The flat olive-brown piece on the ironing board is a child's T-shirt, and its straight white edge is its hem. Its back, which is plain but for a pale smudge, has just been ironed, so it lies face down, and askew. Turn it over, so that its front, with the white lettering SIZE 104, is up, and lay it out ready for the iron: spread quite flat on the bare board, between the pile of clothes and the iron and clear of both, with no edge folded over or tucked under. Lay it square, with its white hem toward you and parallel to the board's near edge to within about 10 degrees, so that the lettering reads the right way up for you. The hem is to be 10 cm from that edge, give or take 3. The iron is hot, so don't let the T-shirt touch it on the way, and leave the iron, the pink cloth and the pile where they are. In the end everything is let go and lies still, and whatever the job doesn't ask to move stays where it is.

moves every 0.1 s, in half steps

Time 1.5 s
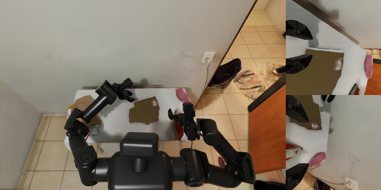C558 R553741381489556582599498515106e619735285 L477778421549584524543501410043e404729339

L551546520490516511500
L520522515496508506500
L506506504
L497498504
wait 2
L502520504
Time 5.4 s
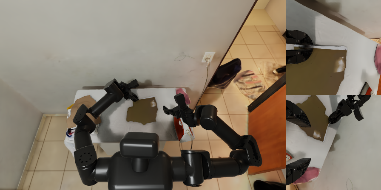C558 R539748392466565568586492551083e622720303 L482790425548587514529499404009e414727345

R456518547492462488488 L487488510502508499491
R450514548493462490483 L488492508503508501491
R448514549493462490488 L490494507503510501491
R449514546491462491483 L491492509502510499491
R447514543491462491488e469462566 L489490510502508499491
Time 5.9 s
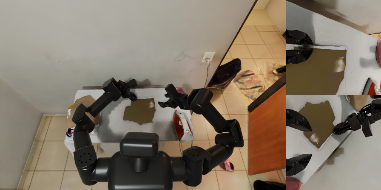C558 R527753404451574547561491578061e610723325 L479790426549587510522499402009e413725345

R449520542491462491484e478444557 L489490510502508499491
R454526544492462488489 L491488509502510499491
R451536546492462488488 L489490510503510501491
R447544547490462489492 L489492510503510501491
R446560550490464489494 L490496507502508499491
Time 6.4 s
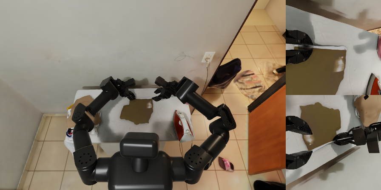C558 R513762416445581522529493596044e599713340 L476789427550587506513499401009e413724346

R445568553492464488500 L492498506502508499491
R445574553490462487500 L492502506502510499491
R446574554490462489500 L492504506502510499491
R458560547493472490500 L496504506502508499491
R472548535494482492500 L498504505502506499491
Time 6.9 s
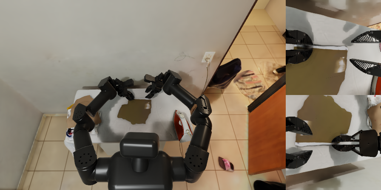C558 R500778427449586499497499600043e575712353 L473792427550586503506499400009e414724346

R486522522498492496500 L500498504
R497506508 L500496504
R504498503 L499496503
L501496502
L501496502
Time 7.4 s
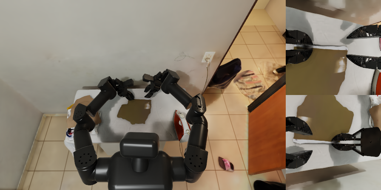C558 R499780429450587497495500600043e569713355 L473792427551586502505500400009e414724346

L501496502
L501496502
L501498502
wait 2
R496530495
R492558493500502500500
R488564488
R485552492
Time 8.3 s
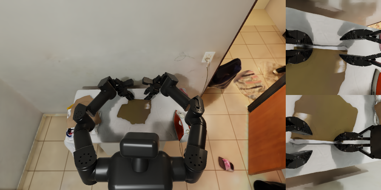C558 R498789429450587499496499600043e568716354 L473792428550586503505500400009e414724346

R489534496
R496526495
R499512498498500501460
R499506498498500501460
R499506498500500500468
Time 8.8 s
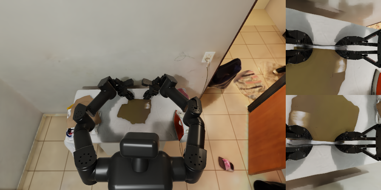C558 R497792428450586498496500600011e566718354 L473791428550586503505500400009e414724346

R501506497499500498486
R500506496499500498492
R500504496500500500492
R501504497500500500492
R501504497
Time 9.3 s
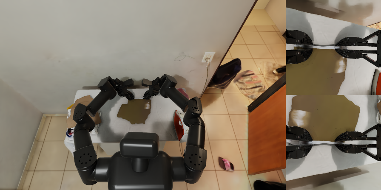C558 R497793428450587499496499600009e567718354 L473791428550586503505500400009e413723346

R499504498
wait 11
R499470507504500500492 L499470507505500502491
R497436517511500499492 L499442516512500501491
R496388533523498502492 L497396530522500500491
R493358541530498503492 L494370538529498501491
R495346546532500502492 L495352546532498502491
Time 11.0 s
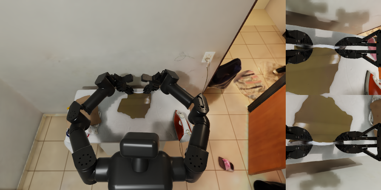C558 R496773433450586510495485599009e572710355 L473771433550585515506515401009e408718345

R495346549532498502492 L495352549532500502491
R494352558530498503492 L494356556529500501491
R493358565529500504492 L492362563528498502491
R494376554526500503492 L494382556525498501491e512466512
R496394542523500502492 L494400543522498500491e510476506
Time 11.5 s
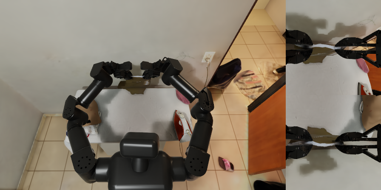C558 R495741446449581529495463593009e575699355 L472740445548580535505537407009e406708347

R499452474518500500492 L498460472515498499491
R504498410514500502492 L502504411513500500491
R505540376507496501492 L504550378508502503491
R505556376507498501492 L508564377505502502491
R505572385507498501492 L507578384504502500491
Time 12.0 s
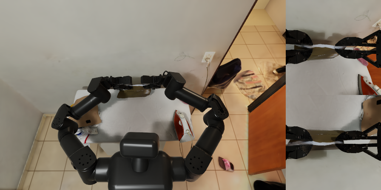C558 R497747424449577537496454589009e592704347 L473746423548577542506545411009e392716335

R504582387 L506588391504500500491
R503584386504498500492 L506592387504500500491
R504582383 L505588385504502500491e464554424
R503572372504498500492 L505578376503502501491e467546425
R504562369 L507566370503500501491
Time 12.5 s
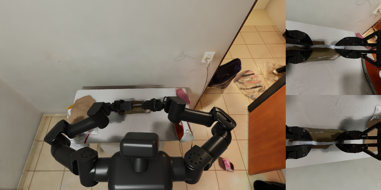C558 R498768395449576541496451587009e604716335 L475767393548575546506549413009e381728317

R503556375 L506560378
R503554386 L508560386
R503558403 L505564404
R502562415 L504568416
R501554437 L504560434
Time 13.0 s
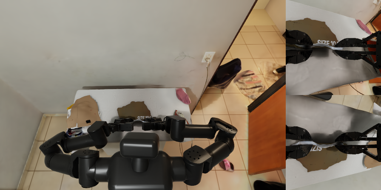C558 R499783370449576541496450587009e608724327 L476782370548574547506550414009e376732303

R502546453 L503550450
R501528475 L501532471
R500520482 L502526477
R502510490 L503518483
R502508490 L502514486
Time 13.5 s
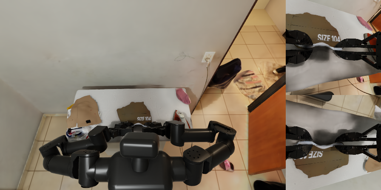C558 R499788366448575542496449586009e609727324 L476787366547574548506552415009e375733299

R502506490 L502514486
R502506490 L502514486
R502506490 L502512486
R502506490 L502512486
R502506490 L502512486
R500506491 L502512486
R500506491 L502512486
R502506490 L502512486
R502506490 L502512486
R500506491 L502512486
R500506491 L502512486
R502506490498498501518 L502512486496502500518
R500506491498498501518 L502512486496502500518
R500502496499500498515 L500510491496500502514
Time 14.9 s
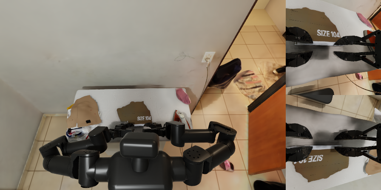C558 R500790364448576540495451587022e609727323 L476789363548575546505549413023e375733299

R499492507503500501506 L496500506501500502505
R498492505 L501496506
R503498505 L498498505
L497498504
hold
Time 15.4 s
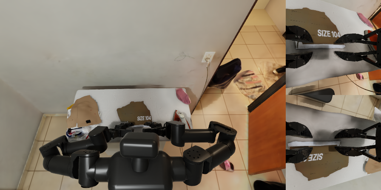C558 R500789365448575540495450587025e610726323 L476789364548575546505550413025e375733299

R501484488500500500506 L501484488502500499506
R501472475500500500506 L502470477502500499506
R514442478487500500516 L487444473484500499515
R530422484469500499513 L472424478466500498513
R536408514476502500514 L463410506474498497514
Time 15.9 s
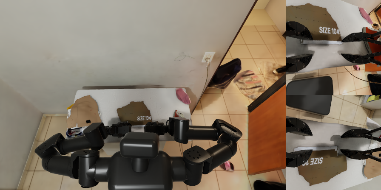C558 R503778358448582526493466594040e612722324 L473778357548581532505534406040e374729300

R535420523479504499509 L465418515480498496508
R522456518488504499505 L476456514489498501505
R508480521e506478499 L490482516
Re505486497
R502498504
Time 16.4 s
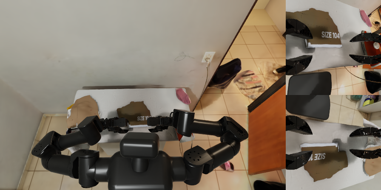C558 R507771360449584521495473596046e613715324 L469770359548583527506528404047e373726302

hold
hold
hold
hold
hold
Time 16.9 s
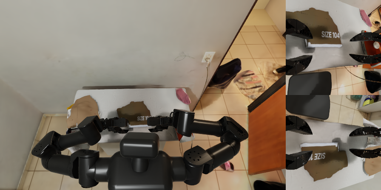C558 R507770360449584521495473596046e613715324 L469770359548583527505528404047e373726302

hold
hold
hold
hold
hold
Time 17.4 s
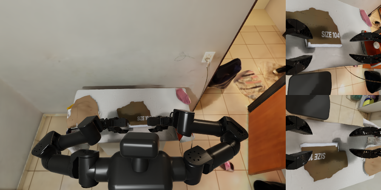C558 R507770360449584521495473596046e613715324 L469770359548583527505528404047e373726302

hold
hold
hold
hold
hold
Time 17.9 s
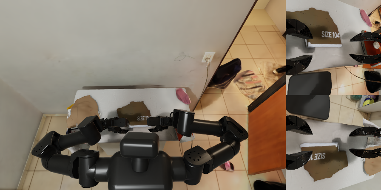C558 R507770360449584521495473596046e613715324 L469770359548583527505528404047e373726302

done
